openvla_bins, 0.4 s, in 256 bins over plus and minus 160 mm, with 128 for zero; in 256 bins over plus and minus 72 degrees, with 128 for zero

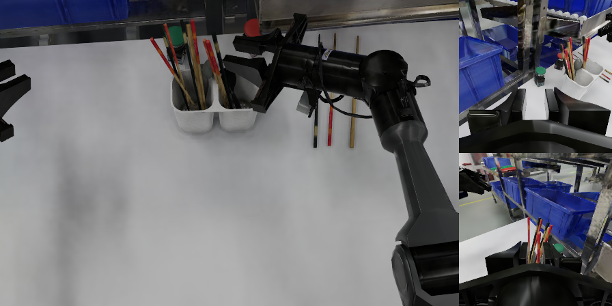R 12 -146 869, -87 -24 44, 41 -84 36, 21. L -304 -106 831, 63 -47 61, 74 60 -29, 21. Camera 1019, 0 -31 -95

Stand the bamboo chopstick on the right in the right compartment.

147 133 111 132 133 124 64 128 128 128 128 128 128 64
